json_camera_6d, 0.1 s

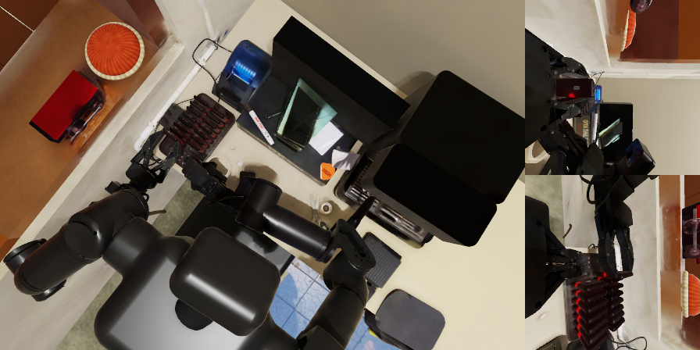R -226 -42 1138, -57 -44 69, 65 -76 5, 0. L -266 -106 1075, 59 -80 -3, 80 59 -5, 50. Camera 1182, 0 -7 -100
{"right": {"position": [-0.226, -0.042, 1.138], "rotation": [-0.506, -0.473, -0.721, 0.646, -0.762, 0.046], "gripper": 0.000}, "left": {"position": [-0.266, -0.106, 1.075], "rotation": [-0.057, -0.010, -0.998, 0.803, 0.594, -0.052], "gripper": 0.050}}

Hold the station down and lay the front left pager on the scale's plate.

{"right": {"position": [-0.223, -0.037, 1.143], "rotation": [-0.515, -0.482, -0.709, 0.645, -0.763, 0.051], "gripper": 0.000}, "left": {"position": [-0.268, -0.104, 1.052], "rotation": [-0.054, -0.012, -0.998, 0.804, 0.593, -0.051], "gripper": 0.030}}
